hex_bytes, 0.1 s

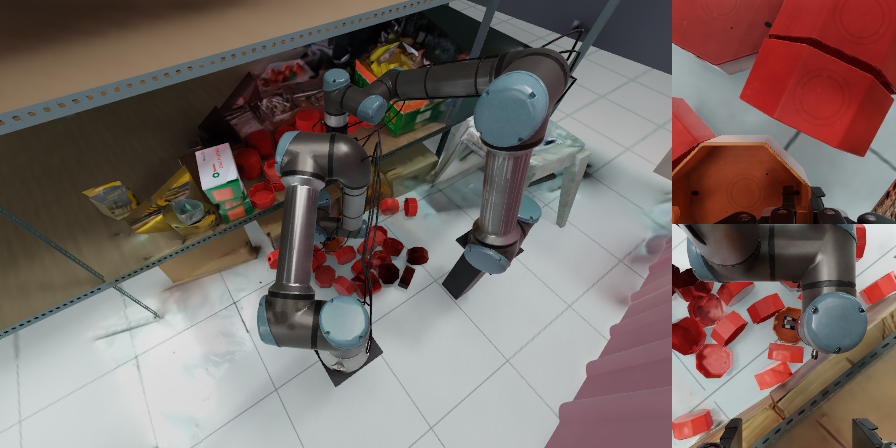R 3 778 818, 0 100 0, -99 1 11, 76. L -58 1210 743, 0 100 -1, -95 0 32, 11. Camera 1279, 0 82 57, 100 0 0

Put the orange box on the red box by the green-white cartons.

80077D7FA80080080000182C7CF70D800800800FFF
